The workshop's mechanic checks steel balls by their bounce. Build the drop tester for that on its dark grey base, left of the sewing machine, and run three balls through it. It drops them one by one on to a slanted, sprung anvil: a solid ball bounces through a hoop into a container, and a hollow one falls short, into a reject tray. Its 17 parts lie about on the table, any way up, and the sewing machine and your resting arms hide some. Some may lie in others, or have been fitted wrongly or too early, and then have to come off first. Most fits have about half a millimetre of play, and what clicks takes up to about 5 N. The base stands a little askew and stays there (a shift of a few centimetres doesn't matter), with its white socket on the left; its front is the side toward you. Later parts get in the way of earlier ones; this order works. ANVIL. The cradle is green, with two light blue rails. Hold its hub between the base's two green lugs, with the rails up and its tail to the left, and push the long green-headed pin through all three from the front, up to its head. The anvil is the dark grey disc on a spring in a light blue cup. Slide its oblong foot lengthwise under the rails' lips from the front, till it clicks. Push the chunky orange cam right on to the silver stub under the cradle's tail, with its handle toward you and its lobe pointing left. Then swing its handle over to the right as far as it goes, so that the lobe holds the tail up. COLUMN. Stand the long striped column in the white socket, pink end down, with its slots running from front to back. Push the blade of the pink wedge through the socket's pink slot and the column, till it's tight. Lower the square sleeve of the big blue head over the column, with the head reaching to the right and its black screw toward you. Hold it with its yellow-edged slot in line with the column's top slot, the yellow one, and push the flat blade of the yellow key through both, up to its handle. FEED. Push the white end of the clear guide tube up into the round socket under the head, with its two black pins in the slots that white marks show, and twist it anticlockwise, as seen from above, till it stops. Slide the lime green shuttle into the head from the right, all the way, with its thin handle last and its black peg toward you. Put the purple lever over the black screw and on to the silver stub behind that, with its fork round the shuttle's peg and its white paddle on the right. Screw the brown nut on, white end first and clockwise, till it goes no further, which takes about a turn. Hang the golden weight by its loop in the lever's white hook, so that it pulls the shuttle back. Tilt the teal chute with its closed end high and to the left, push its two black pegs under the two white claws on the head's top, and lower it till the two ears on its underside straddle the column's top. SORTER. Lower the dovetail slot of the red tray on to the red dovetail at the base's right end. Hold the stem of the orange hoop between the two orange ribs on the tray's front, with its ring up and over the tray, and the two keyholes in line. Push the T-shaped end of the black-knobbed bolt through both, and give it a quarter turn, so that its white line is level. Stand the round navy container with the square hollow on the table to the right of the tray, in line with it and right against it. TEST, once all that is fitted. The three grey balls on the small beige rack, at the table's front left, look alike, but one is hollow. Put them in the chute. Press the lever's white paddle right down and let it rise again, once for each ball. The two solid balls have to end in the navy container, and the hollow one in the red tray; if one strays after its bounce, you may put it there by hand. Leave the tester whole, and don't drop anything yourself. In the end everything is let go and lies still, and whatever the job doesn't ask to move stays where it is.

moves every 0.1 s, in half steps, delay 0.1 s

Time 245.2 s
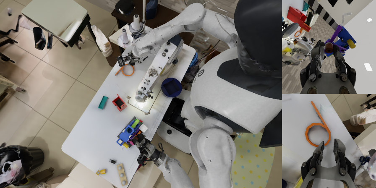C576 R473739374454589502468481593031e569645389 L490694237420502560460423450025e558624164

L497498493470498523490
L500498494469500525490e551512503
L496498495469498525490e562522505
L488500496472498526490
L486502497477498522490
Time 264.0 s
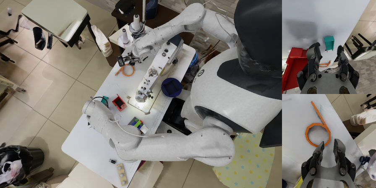C576 R473739374454589502468481593031e569645389 L426742289484596521409477535052e488634237

L494536507
L497530510
L497516503
L501506502
hold
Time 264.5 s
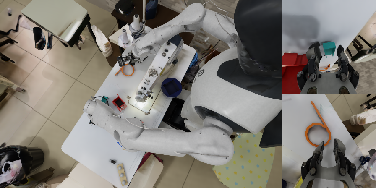C576 R473739374454589502468481593031e569645389 L425749291484597520408478533052e490642244

hold
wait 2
L498500501500500500460
L498500501500500500460
L500500500500500500460
L503502501499500498465
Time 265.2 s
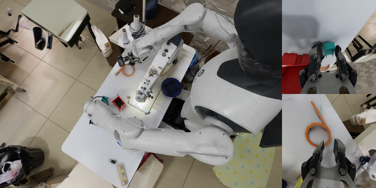C576 R473739374454589502468481593031e569645389 L425748291484597520408478533036e490642244

L501500502499500498465
L500500500500500500465
hold
hold
hold
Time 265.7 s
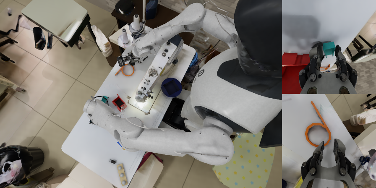C576 R473739374454589502468481593031e569645389 L425748291485597520408478533036e490641244

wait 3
L499474498
L499450498
L494412485497518499490
L496392474495536498490
L491374450491550499490
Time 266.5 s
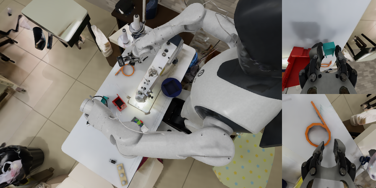C576 R473739374454589502468481593031e569645389 L426738288488598518411481542036e488632238

L496368437488560498490
L503366428486556501490
L511370425483550505490
L528376424485538506490
L541378425488528507490
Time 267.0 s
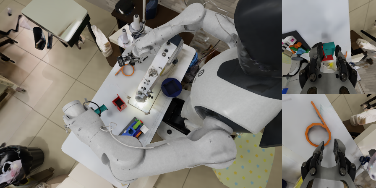C576 R473739374454589502468481593031e569645389 L428707270494600508441490580036e489609225

L555382426493518505490
L560384429500510504490
L564390429501504504490
L569392429503502503490e593418426
L573394425503498507490
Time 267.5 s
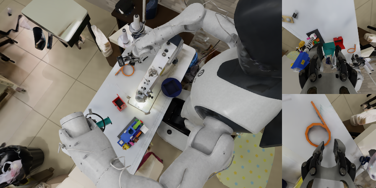C576 R473739374454589502468481593031e569645389 L442679251492600504451493587036e505589203

L576398420502492510490
L583416428501482514490e638426453
L586432431500474522490e653430467
L579460440500472522490
L568480455501474519490
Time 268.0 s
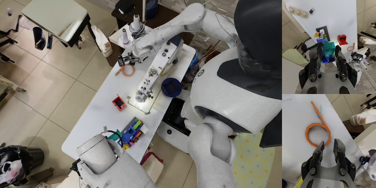C576 R473739374454589502468481593031e569645389 L462659233480598502440486579036e534571191

L545504478500484511490e568464520
L522518491500494504490e533456545
L510518492
L507510495
hold
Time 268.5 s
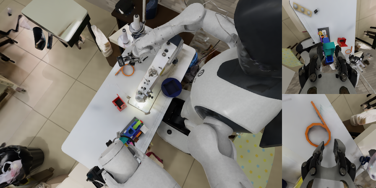C576 R473739374454589502468481593031e569645389 L469660228473596500434481572036e548565193

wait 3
L500506500
L500512500
L502510499e500474537
L503512501502498499490e500468549
L504514494
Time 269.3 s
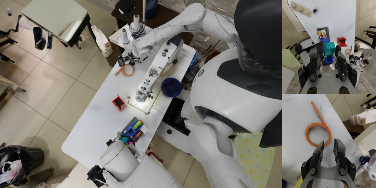C576 R473739374454589502468481593031e569645389 L469662229472596501434480572036e547563196

L505512496
L502510499501500497490e493486526
L500514500e490486530
L500510496
L501504497
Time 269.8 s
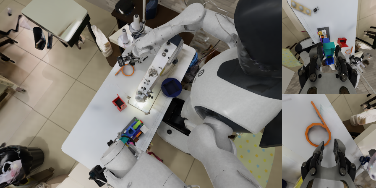C576 R473739374454589502468481593031e569645389 L470665228473596501433481572036e547559203

hold
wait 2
L501502502502498499490
L501504502
L503504503
L504504505
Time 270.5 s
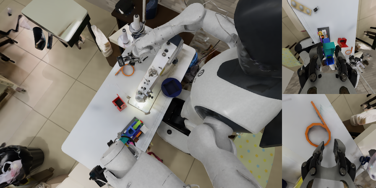C576 R473739374454589502468481593031e569645389 L470665228474596501432481571036e546559203

L505504507504502499490e499492518
L505504507e499490520
L507504501500500496490
L507504506504498494490
L505506507506498493490
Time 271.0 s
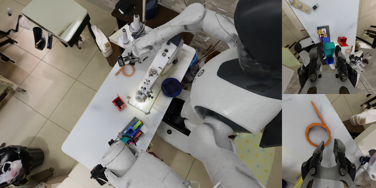C576 R473739374454589502468481593031e569645389 L471666229475597503433480572036e546558205

L505506507507500495490
L503504503
hold
hold
hold
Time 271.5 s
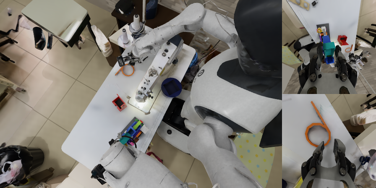C576 R473739374454589502468481593031e569645389 L472667230478597506432480571036e545559204

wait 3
L500502500504500499490
L500502500506498498490
L499506498509498494490
L497510499513500488490
L497512497514500488490
L497512497513500488490
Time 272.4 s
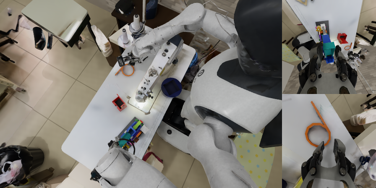C576 R473739374454589502468481593031e569645389 L471668230482598512431479569036e543560202

L499510498510500492490
L499508498508500493490
L499506498
L500504500
hold
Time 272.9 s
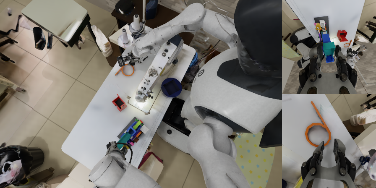C576 R473739374454589502468481593031e569645389 L471670230489597519430478568036e540563199

hold
L500502500500500500517
L500502500500500500517
L500502500500500500515
hold
hold
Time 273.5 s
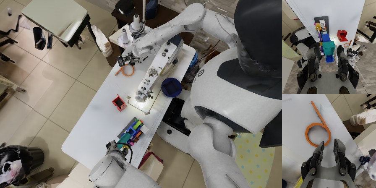C576 R473739374454589502468481593031e569645389 L471670230489597520430478568051e540563199

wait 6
L502476495
L505454491
L495446509497512503500
L490450528496522506500
L486470555493538509500e491488527
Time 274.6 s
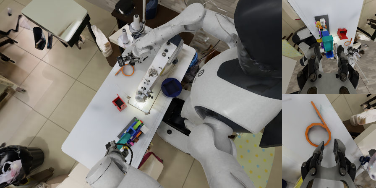C576 R473739374454589502468481593031e569645389 L472663231490598520434479572052e542561201

L481488572492552512500e473492530
L488504572492562512500
L490512560494564511500
L494518550496566510500
L496520543496566512500
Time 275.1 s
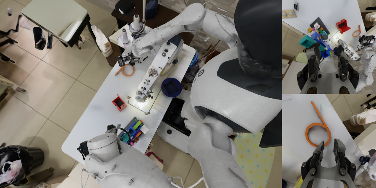C576 R473739374454589502468481593031e569645389 L469661245489598519473479594052e537560205

L498520538496564512500
L501524534496566512500
L502524532496566512500
L501524530496566510500
L501524530496566510500
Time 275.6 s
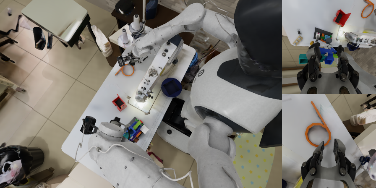C576 R473739374454589502468481593031e569645389 L468667254490597522540484590052e530563206

L497524531496566512500
L497524531497564514500
L497524529496564512500
L500524528497566510500e468522496
L499524529498566512500e465526493
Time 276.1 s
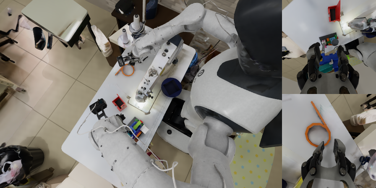C576 R473739374454589502468481593031e569645389 L468674261493597524586494551052e523566208

L497526531498564512500
L497526531497564510500
L497528531497566510500
L497530529497566510500
L499532529497566508500
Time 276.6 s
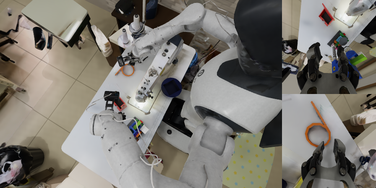C576 R473739374454589502468481593031e569645389 L467681268498597524600505492052e514573208

L499532529497564508500e457548496
L499534529496564506500e456552498
L499536530498566505500
L499536530497566503500
L499538530496564501500
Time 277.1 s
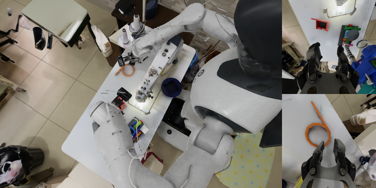C576 R473739374454589502468481593031e569645389 L467689274505598519576509435052e504583209

L498538533497564503500
L498540533497566503500e471512563
L499538535496568501500e477498582
L494540528494568502500
L495540530494566500500
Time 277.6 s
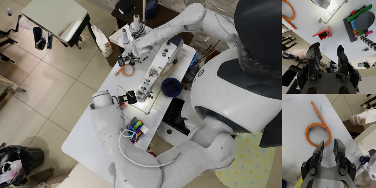C576 R473739374454589502468481593031e569645389 L466698282512599511524508403052e496589222

L496540534494566500500
L495540536496566501500
L494540535496566501500
L494540535496568501500
L493540537496568501500
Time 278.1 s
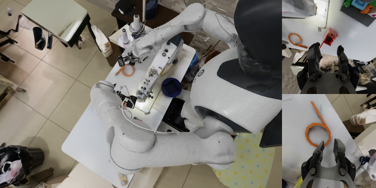C576 R473739374454589502468481593031e569645389 L465708290514599500464505407052e493594241

L496536532496560501500
L497530529496552501500
L498520522498536501500e499526529
L498514516498522501500e498522516
L498508512500510500500
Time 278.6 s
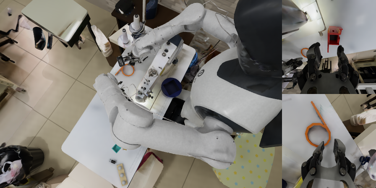C576 R473739374454589502468481593031e569645389 L464716297511599491427502432052e492600253

L499502507
hold
hold
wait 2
L503514501500502500474
L506530498500502500474
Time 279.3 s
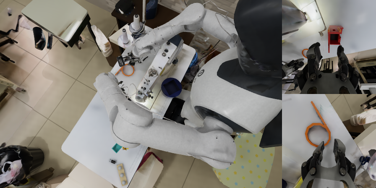C576 R473739374454589502468481593031e569645389 L464716298511599490425502434052e492602254

L507540497500500500483
L507538495
L504532494
L504526494
L501514497
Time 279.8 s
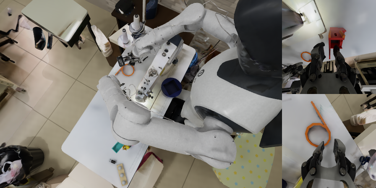C576 R473739374454589502468481593031e569645389 L466724297511599491425502434027e491606255

L499506498
hold
hold
hold
L499502498500500500474
L499500498500500500474
